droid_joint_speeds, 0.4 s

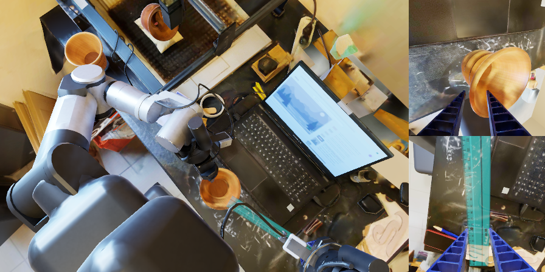R joints -64 -108 60 -135 -101 70 -144, 241 -313 198, -2 10 -99, 98 17 0, 35. L joints -40 48 -45 -130 71 79 26, 211 17 106, -9 -48 -87, -15 -86 49, 37. Camera 185 14 981, 12 12 -99, 68 -73 0

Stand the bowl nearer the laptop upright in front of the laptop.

[0.00, 0.00, 0.00, 0.00, 0.00, 0.00, 0.00, 1.00, -0.06, 0.11, 0.14, -0.08, 0.19, 0.07, -0.03, 0.62]
